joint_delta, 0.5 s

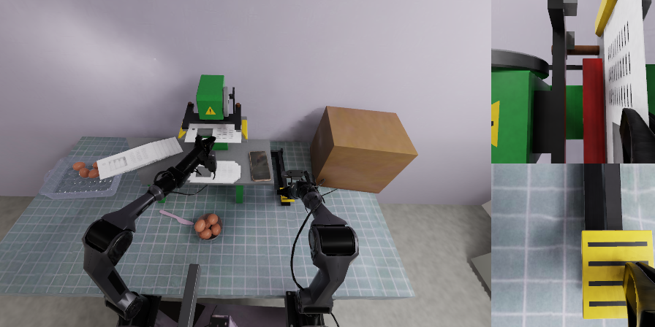R joints 0 99 -62 6 28 -5, 416 -289 87, 46 1 -89, 1 -100 0, 0. L joints -27 105 -84 17 -18 79, 527 50 304, 87 -49 0, 0 0 -100, 2. Camera -69 -65 893, 63 -2 -78, 0 -100 3

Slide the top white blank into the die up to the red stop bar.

L516545430589524413498
